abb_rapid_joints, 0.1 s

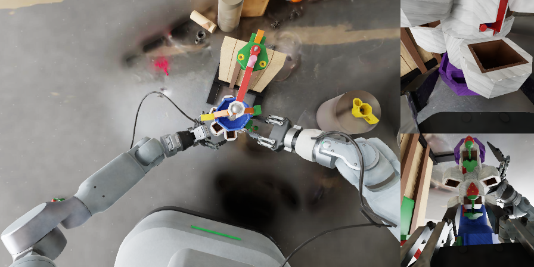R joints -33 36 -31 105 -150 20 32, 384 -22 279, 16 75 -64, -98 19 -2, 40. L joints 63 -55 15 -73 -20 -20 20, 389 39 109, 53 -77 -36, -82 -57 0, 101. Camera 289 69 967, 5 7 -100, 23 -97 -5
T_ROB_R: MoveAbsJ [-33.0,35.5,-31.2,105.4,-150.2,19.6,32.4], vmax, fine, tool0;
T_ROB_R: g_MoveTo 39.7;
T_ROB_L: MoveAbsJ [62.5,-55.3,14.9,-72.5,-20.4,-20.1,20.4], vmax, fine, tool0;
T_ROB_L: g_MoveTo 100.8;

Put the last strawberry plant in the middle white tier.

T_ROB_R: MoveAbsJ [-33.2,30.2,-29.4,108.5,-148.0,18.6,33.9], vmax, fine, tool0;
T_ROB_R: g_MoveTo 40.9;
T_ROB_L: MoveAbsJ [65.9,-50.5,13.4,-76.6,-22.1,-21.3,20.1], vmax, fine, tool0;
T_ROB_L: g_MoveTo 101.0;
